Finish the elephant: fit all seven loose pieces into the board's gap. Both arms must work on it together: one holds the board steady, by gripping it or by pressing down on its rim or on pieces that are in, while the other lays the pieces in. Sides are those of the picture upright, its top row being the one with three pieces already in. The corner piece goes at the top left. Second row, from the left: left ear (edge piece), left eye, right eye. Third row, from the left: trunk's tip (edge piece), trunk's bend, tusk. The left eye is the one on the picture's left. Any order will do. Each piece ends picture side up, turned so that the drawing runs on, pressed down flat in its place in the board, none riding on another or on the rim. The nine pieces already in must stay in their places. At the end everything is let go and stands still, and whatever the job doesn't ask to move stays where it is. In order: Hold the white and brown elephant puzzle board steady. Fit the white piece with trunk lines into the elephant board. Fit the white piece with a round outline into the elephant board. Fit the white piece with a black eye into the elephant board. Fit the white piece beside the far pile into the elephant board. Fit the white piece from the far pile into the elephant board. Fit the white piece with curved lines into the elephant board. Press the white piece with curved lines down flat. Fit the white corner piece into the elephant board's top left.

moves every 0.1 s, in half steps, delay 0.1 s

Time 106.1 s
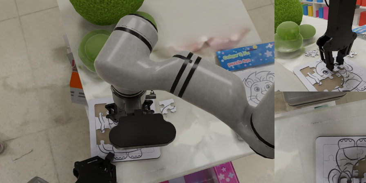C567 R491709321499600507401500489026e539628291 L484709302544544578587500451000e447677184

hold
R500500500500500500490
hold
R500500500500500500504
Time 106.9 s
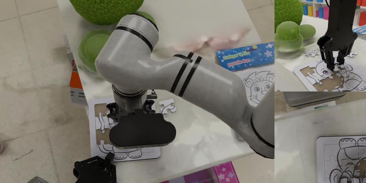C567 R492709321500600506400500491026e539628291 L484709302544544578587500451000e447677184

R496500498
R496500498500502500490
hold
R496500500500500502504
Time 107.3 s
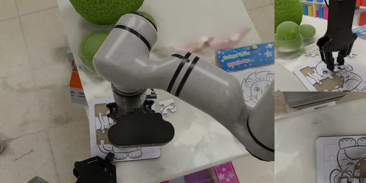C567 R492710321500600506400501492026e538628290 L484709302544544578587500451000e447677184

hold
R502500500500502500490
hold
R500500500500500500504
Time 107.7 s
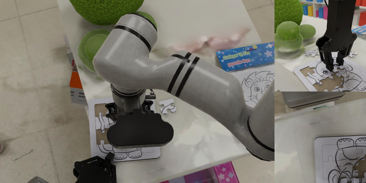C567 R491710321499600506400500492026e538628290 L484709302544544578587500451000e447677184

hold
R500500500500500500514
R500500500500500500507
hold
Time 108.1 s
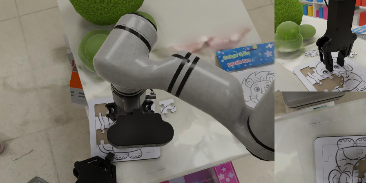C567 R492710321500600506400500492032e538628290 L484709302544544578587500451000e447677184

hold
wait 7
R500494500
R500488500
R508480503500518500500
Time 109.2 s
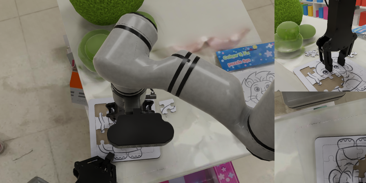C567 R492709321500600506400500493033e538628291 L484709302544544578587500451000e447677184

R516474505502536500500
R533478515502564500505
R546486520500588500505
R552494521500596498500
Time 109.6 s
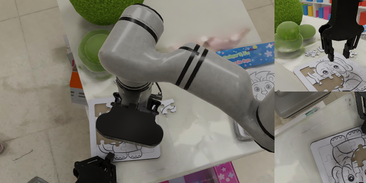C567 R496705323502600506405500531035e541626293 L484709302544544578587500451000e447677184

R550498519502594498500
R550506519502594498500
R550510521500594498500
R539516514498570498500
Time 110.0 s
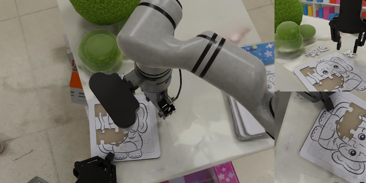C567 R506705327507600504449499586037e545627295 L484709302544544578587500451000e447677184

R525518508500544500500
R510512503500520500500
R504506502
hold
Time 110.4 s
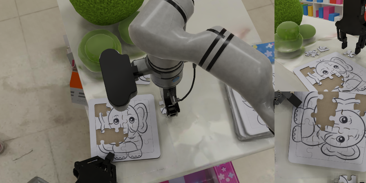C567 R511708329508600502476500597037e547629296 L484709302544544578587500451000e447677184

hold
hold
R498506500
R500514500500502500500
R502516498
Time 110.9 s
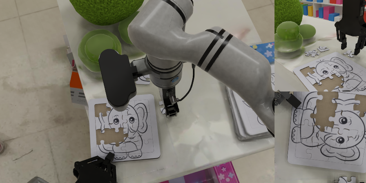C567 R510708329508600502475500597037e546629296 L484709302544544578587500451000e447677184

R504514500
R502510500
R502506500
R502504500
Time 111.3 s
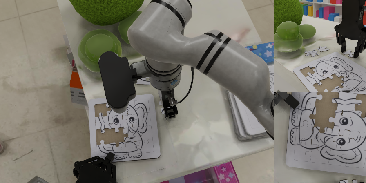C567 R510710328508600502476500597037e546630296 L484709302544544578587500451000e447677184

R504504500
R504504500500500500481
R504504500500500500481
R504504502500502500489
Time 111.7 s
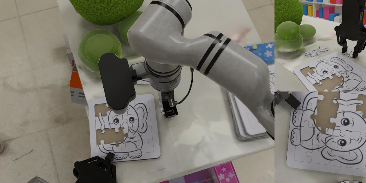C567 R510711328508600502476500597028e546630296 L484709302544544578587500451000e447677184

R504502502500502500493
R504502502500500500493
R504502502500500500493
R502498502
R502492500
R502486500
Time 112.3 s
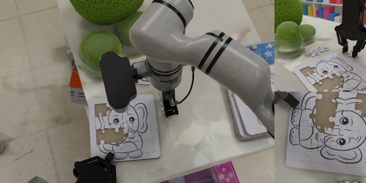C567 R510711329507600502476500597026e547630296 L484709302544544578587500451000e447677184

R500482500
R496486500
R494492497
R496496498
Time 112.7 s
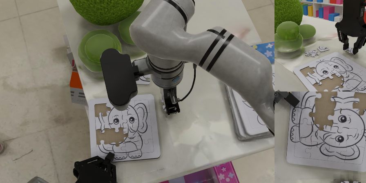C567 R511708329508600502477500597026e547629296 L484709302544544578587500451000e447677184

R498498498
hold
R498498498
hold
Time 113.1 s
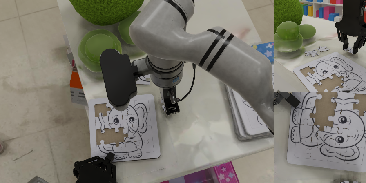C567 R511708329508600502476500597026e547629296 L484709302544544578587500451000e447677184

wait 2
R485490493502482500490
R469480485502464500490
R444484471502432500504
R425492461502408500500
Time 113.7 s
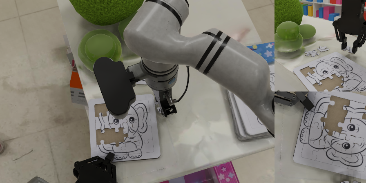C567 R506706326507600504457500590026e545628295 L484709302544544578587500451000e447677184

R416498454502402502490
R416500456504402504490
R418504454502404504504
R418504454502404502500
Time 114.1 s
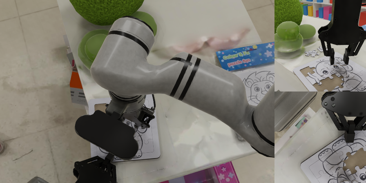C567 R490705318500600507408497538026e538627291 L484709302544544578587500451000e447677184

R439510466502430502490
R458516476500458502490
R481516490500480500490
R490512495
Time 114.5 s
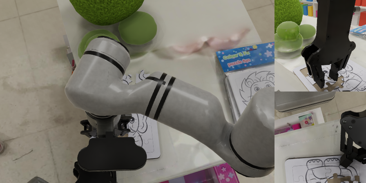C567 R479708312496600507400496494026e532626285 L484709302544544578587500451000e447677184

R496506498
hold
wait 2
R498502502
R498504502
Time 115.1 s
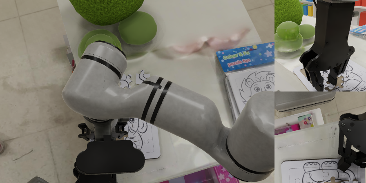C567 R479709311495600507400496493026e530627284 L484709302544544578587500451000e447677184

hold
hold
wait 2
R500500500500498500504
hold
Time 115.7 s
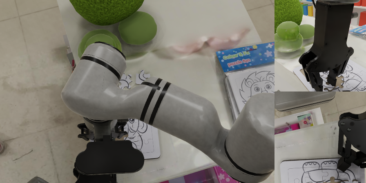C567 R478709311495600507400496492026e530627283 L484709302544544578587500451000e447677184

R500500500500500500514
R500500500500500500507
hold
hold
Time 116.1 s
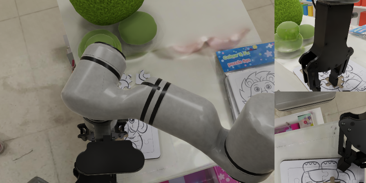C567 R478709311495600507400496492034e530627283 L484709302544544578587500451000e447677184

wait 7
R500494500
R500488500
R504480520504488500500
R506476541508476501500
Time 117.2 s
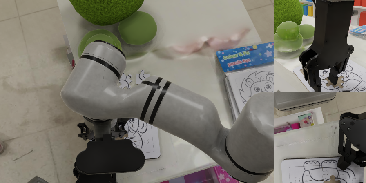C567 R478708312495600507401496489033e531626284 L484709302544544578587500451000e447677184

R517480580516460501505
R522486609522444502505
R527498621524442506500
R525504617521444508500
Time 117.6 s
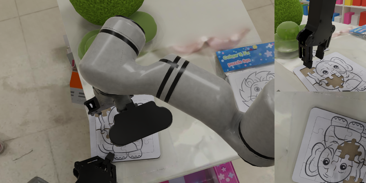C567 R481704329489598517411498454037e535625288 L484709302544544578587500451000e447677184

R526514589513460507500
R517518560507478507500
R506512525502490504500
R503504506
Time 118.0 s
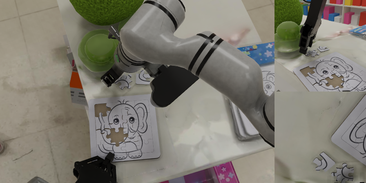C567 R485707345480595522427501431037e543628294 L484709302544544578587500451000e447677184

hold
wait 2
R500508500
R498516500
R500516498
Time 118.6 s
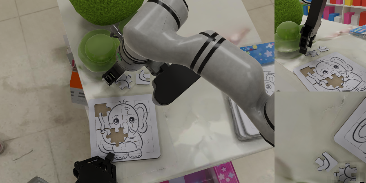C567 R485708345479595522427500431037e543628294 L484709302544544578587500451000e447677184

R500512498
R500508500
R502506500
R500504498
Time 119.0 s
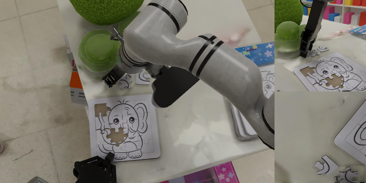C567 R484710345479595522427500432037e543629294 L484709302544544578587500451000e447677184

R500504500
R502504500500500498481
R502504498500500498481
R500504496500500500489
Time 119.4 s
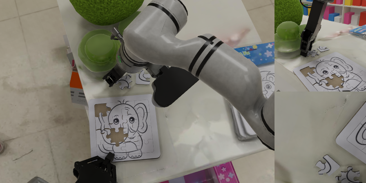C567 R485710346479595522427500432028e543630294 L484709302544544578587500451000e447677184

R500502496500500500494
R504502500500502498494
R504502500500502498494
R502498498500500500504
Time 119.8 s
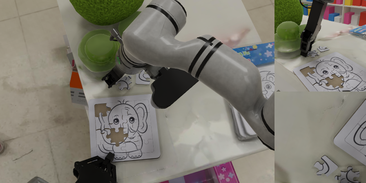C567 R484710345479595522427500432025e543630294 L484709302544544578587500451000e447677184

R500492498
R500486502
R498480502
R496484502
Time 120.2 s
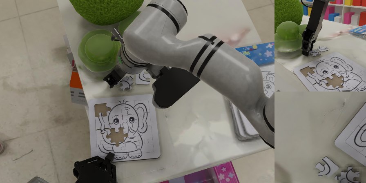C567 R485709345480595522427500432025e544629294 L484709302544544578587500451000e447677184

R494492501
R494496501
R494494499
R492494499
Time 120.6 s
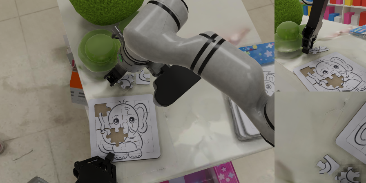C567 R485708345480595522427500432025e544629294 L484709302544544578587500451000e447677184

R496496502
hold
R496498500
hold
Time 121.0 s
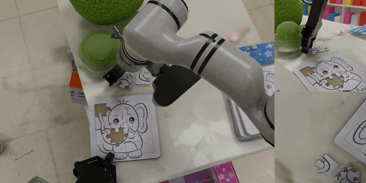C567 R485708345480595522427500432025e544629294 L484709302544544578587500451000e447677184

hold
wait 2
R501490490498518500500
R504480482496538498500
R507486467494564495500
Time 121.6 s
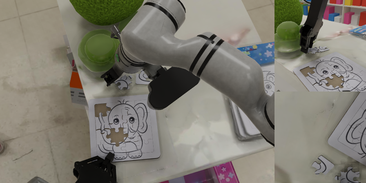C567 R485706344481596523420499441025e543628294 L484709302544544578587500451000e447677184

R508496453490588497500
R507502442490592499500
R509502445490594499500
R507502444490592501500
